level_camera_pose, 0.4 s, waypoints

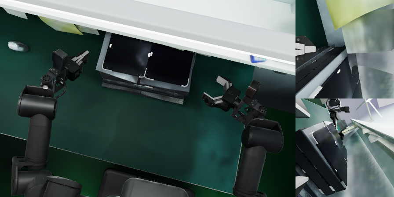R 223 1069 335, -79 10 61, 59 40 70, 107. L -248 1107 468, 54 40 74, 81 0 -59, 0. Camera 1300, 0 97 25, 100 0 0
R556767334421510561559540570107 L438777367554540574581500441000

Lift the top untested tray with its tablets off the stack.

R545768347417503556552541575107 L445777377555538574580501440000
